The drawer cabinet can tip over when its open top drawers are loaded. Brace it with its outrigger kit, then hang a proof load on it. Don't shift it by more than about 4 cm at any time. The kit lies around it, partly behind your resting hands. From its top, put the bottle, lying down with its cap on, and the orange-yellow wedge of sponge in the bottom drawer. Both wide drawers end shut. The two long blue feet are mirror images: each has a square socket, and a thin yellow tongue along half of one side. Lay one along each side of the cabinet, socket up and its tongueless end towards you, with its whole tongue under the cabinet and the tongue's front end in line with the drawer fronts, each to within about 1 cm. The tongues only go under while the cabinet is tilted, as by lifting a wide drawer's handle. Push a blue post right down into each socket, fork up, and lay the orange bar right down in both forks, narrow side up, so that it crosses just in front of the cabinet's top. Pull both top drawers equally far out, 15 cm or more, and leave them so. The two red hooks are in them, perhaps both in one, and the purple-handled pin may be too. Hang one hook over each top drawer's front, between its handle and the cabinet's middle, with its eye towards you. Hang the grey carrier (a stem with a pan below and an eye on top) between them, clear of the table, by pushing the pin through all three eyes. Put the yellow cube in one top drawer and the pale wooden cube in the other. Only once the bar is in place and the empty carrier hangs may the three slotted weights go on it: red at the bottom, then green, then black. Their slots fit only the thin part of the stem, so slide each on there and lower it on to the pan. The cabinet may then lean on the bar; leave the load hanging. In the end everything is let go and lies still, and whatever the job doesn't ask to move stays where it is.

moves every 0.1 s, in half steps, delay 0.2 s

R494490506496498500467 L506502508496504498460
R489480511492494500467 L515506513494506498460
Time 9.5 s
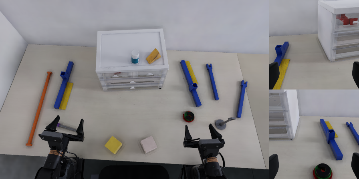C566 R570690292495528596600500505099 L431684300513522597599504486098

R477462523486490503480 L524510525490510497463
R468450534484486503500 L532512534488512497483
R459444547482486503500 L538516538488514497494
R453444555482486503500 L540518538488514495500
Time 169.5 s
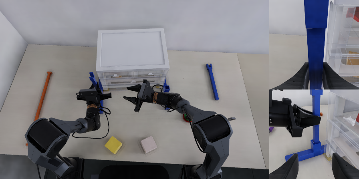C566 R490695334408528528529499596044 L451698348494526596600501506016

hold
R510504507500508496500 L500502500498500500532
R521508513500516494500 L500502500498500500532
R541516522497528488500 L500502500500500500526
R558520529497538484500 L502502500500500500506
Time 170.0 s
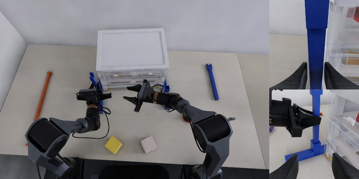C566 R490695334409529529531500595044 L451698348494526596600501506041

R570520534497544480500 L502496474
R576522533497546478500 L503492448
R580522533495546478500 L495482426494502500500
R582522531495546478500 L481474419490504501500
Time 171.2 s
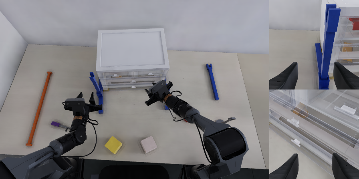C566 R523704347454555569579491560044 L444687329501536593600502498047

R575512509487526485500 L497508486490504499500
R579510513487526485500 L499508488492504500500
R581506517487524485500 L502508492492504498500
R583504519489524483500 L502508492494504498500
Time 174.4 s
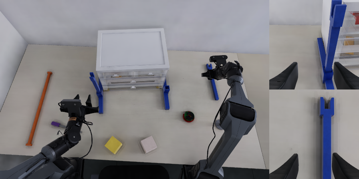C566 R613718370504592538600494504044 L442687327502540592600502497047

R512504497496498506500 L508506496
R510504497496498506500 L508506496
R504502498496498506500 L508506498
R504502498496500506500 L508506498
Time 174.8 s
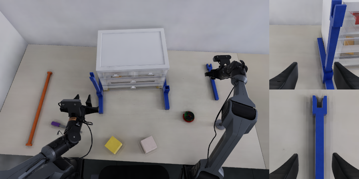C566 R617719370502593537600496504044 L442687327502540592600502497047

R504502498496500506500 L508506496
R504502496 L508506496
R500502496 L508506498
R496500496 L508506498
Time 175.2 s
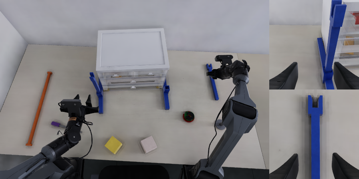C566 R619720371501593536600498503044 L442687327502540592600502497047

R492500496 L508506496
R492498496 L510506495
R492498496 L508506498
R492498496 L508506498
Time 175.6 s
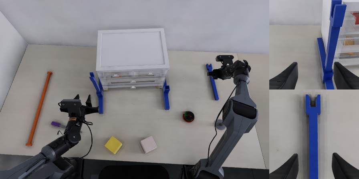C566 R619720370501593536600498502044 L442687327502540592600502497047

R492498496 L508506498
R492498496 L508506496
R494498496 L508506496
R496498498 L508506498
L508506498
L508506498
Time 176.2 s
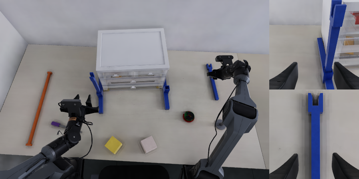C566 R618720370499594535600500503044 L442687327502540592600502497047

L508506498
L508506496
L508506496
L508506498
L508506498
L508506498
L508506496
L508506498
L508506498
L508506496
L508506496
L508506498
L508506498
R501520510 L508506498
R503540520 L508506496
R504556528 L508506496
R502568532 L506504498
R500562530 L506504498
R498554530 L506504498
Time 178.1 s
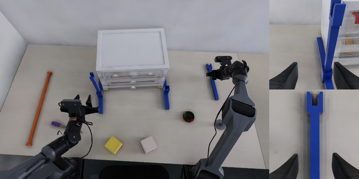C566 R619726372499594534600500503044 L442688327503540592600502496047

R496540526 L506502498
R495530522 L504502498
R497520516 L504502498
R497512514 L506502498
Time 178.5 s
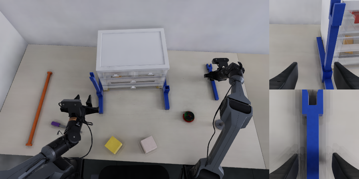C566 R620733374499594534600500503044 L442688327503540591600502496047

R497508512504500500460 L506502498
R497506510504500500460 L504502498
R497508510504500500470 L504502498
R494508508502500498485 L504502498
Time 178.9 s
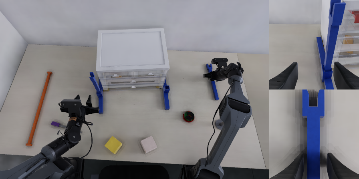C566 R619734375499594534600500503016 L442688327503541591600502496047

R494508508502500498485 L506502498
R496508508502500498485 L506502498
R498508508 L504502498
R498508508 L506502498
R498508508 L506502498
R498508506 L506502498
R498484506 L506502498
R498458506 L506502498
R480436501504502502490 L506502500
R464416498506502504490 L504500500
R458422499506502504490
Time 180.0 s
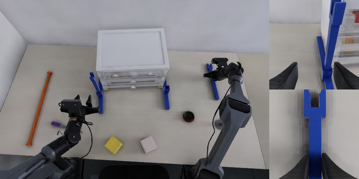C566 R619731375498594535600501503016 L442688327503541591600501496047

R443436491506504506490
R431446486507506510490
R423446483509508511490
R445458493508506507490
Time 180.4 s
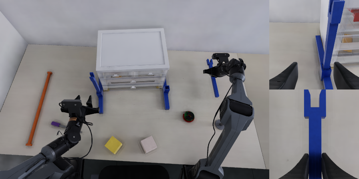C566 R611720374497593537600503502016 L443688326504542591600501496047

R446456495510506507490
R440452494512506507490
R431446486515508509490
R449456493512506507490
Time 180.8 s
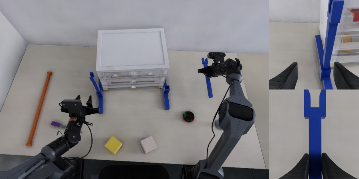C566 R602713371494591541600507500016 L443688326504542591600501495047

R445454493512506507490
R439454490513506509490
R433446484515508511490
R447456491512506507490
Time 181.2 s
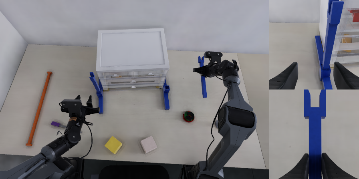C566 R593706369492589546599511498016 L443688327504542591600501495047

R445456491515506509490 L510496499500506498500
R441454488515506509490 L518492501500510496500
R433446482517508511490 L526488500500514494500
R449456489513506509490 L522492501500512494500
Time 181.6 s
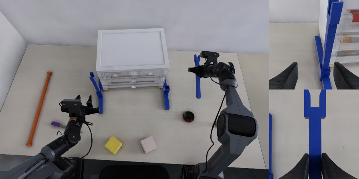C566 R583700366489585551599515496016 L444688327506542591600500493047

R447456487515506509490 L528486498498516492500
R443454483517506511490 L536480496497520490500
R435446478519506513490 L546474495497524488500
R449456487515504511490 L536482496497518490500
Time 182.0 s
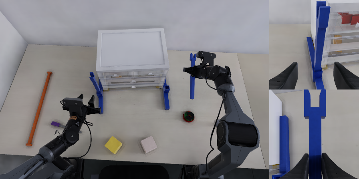C566 R574693363487581557598520495016 L448685327515542590599497485047

R449454487515504511490 L538480492495520490500
R443454483517504513490 L541474489493522488500
R435446478519506515490 L551466487491526487500
R449456485517504513490 L537476490491518491500
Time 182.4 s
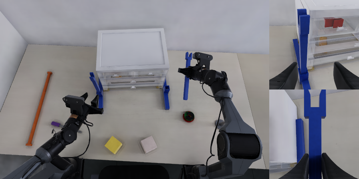C566 R565687359483576563597525495016 L454681326528542586596491473047

R449454485517504513490 L537476486491518491500
R445452481519502515490 L539472484489520489500
R436444476521504517490 L549462481489524487500
R451456483517502513490 L537472486491518491500
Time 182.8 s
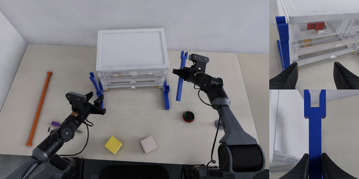C566 R556680356479569569595532497016 L461676324540544580591484463047

R447458487517502515490 L537472482491520491500
R441460486517500517490 L539466480489522489500
R429454482521500521490 L547458475487526489500
R445462487517500517490 L537468480489518491500
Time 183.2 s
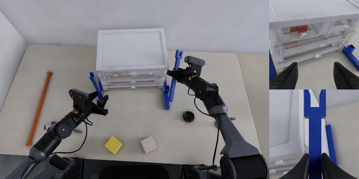C566 R547674352474562574592539500016 L467671321552545573586478453047

R443462489517500517490 L539474478488518493500
R435460488519498519490 L543476475484520495500
R425456485521498523490 L552472471482524497500
R443464487517498517490 L543486477484518497500
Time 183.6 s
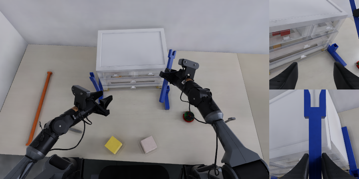C566 R536670350467553578588548504016 L473664318561546565579472445047

R443462487517498519490 L539496482484516499500
R437460484519496521490 L539502484484516501500
R425454481523494523490 L545500481484518501500
R443462485519496517490 L535502486488512501500
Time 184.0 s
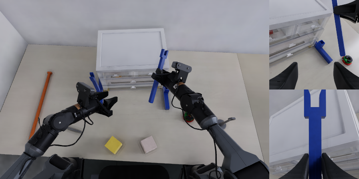C566 R525665347461543581582556510016 L479660315568549555573467440047

R445460485519496519490 L525506488490508501500
R445460485517496521490 L520508493492506502500
R443460483519496523490 L518508493492506502500
R451466487515496519490 L516508495492504500500
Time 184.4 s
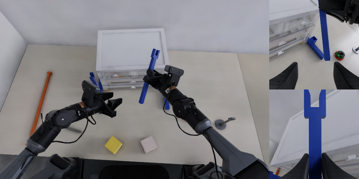C566 R515661344454531583576562519016 L483659314570551549569465437047

R459472488515496515490 L512508495492502500500
R465480492513496511490 L510508497494502500500
R469486492511496509490 L508510498
R474490494508496506490 L508510498
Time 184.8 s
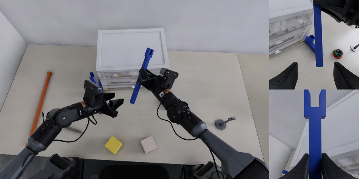C566 R508656342450521584569568524016 L484659313571552548569464437047

R478490495508496506490 L508510498
R478490495508498506490 L508510498
R480490495506498506490 L508510500
R480492495506498504490 L506510500
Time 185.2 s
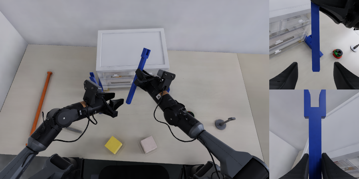C566 R504654341448516584566570527016 L484659313571552547569464437047

R484494499506498504490 L504506500
R490496501 L504504498
R492498502 L504504498
R494498500 L504504500
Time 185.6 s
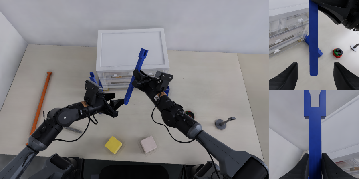C566 R502653340447514584564571529016 L485660313571553547569464437047

R494498500 L504504500
R494498500 L504504500
R494500500 L504504500
R494500500 L504504500
R494500500 L504504500
R494498500 L504502498
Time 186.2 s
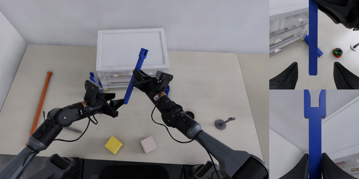C566 R502653340447513584564572529016 L485660313571553547569464437047

R494498500
R496498500
R496500502
R496500502
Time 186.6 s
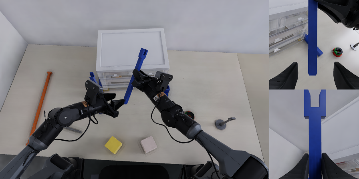C566 R502653340447513584563571530016 L485660313571554546569464437047

R496500500
hold
hold
hold
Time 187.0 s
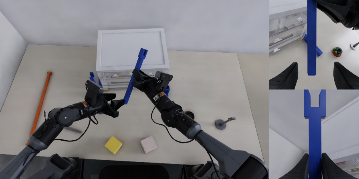C566 R502653340446513583563571530016 L485660313571553546568464437047

hold
hold
hold
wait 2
L511508511
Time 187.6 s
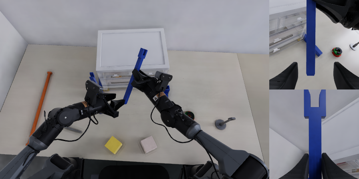C566 R502653340446512584563571531016 L485660313571553546568464437047

L523518523
L534524534
L538524540506500502500
L536518540508500502500
L532516536508500502500
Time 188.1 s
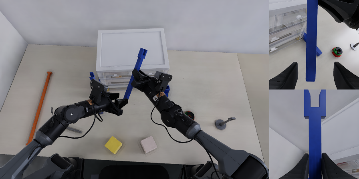C566 R502653340446512584564571531016 L490665316571555544568462438047

L522508529506500500500
L515502521
L507496512
L502494508
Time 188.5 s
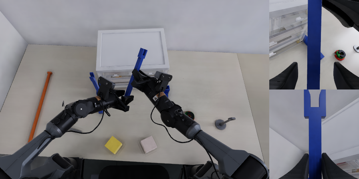C566 R502653340446512584564571531016 L494668321571554545568463437047

L500494506506500502460
L500494506506500502460
L500494506504500502467
L500494502504500502484
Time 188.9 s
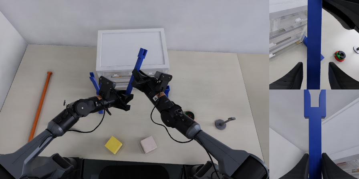C566 R502653340446512584564571531016 L495668321571554545568463437016

L500494502504500500484
L500494502504500500484
L500494502
L500494502
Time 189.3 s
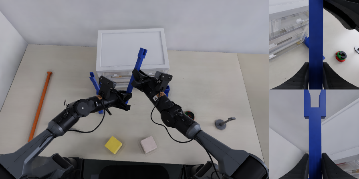C566 R502653340446512584564571531016 L495668321571554546569464437016

L500494502
L500494502
R500500500500500500525 L500494502
R500500500498500500525 L500494502
R500500500498500500520 L500494502
L498494504
L498496502
L498496502
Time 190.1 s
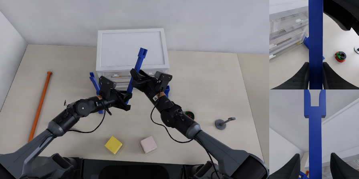C566 R502653340446512584564571531040 L495668321571554546568464437016

L498496502
L498496502
L498496502
R515496479 L498496502
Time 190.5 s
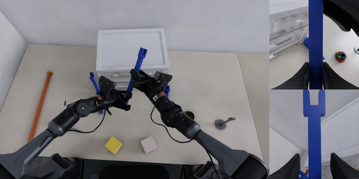C566 R501653340446513583564571530040 L495668321571554546568464437016

R529494458
R542494437498500500505
R548496427492498500505
R537500444492498500500
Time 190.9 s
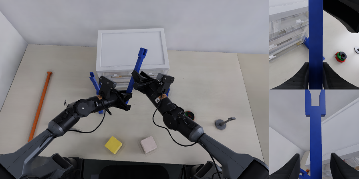C566 R505652335446512583563571531042 L495668321571554546568464437016

R520504469478496505500 L496506506506500506490
R507510488466494508500 L493512510513500509490
R502510494457492513500 L487524517523500517490
R504506496453494515500 L483540517530500524490
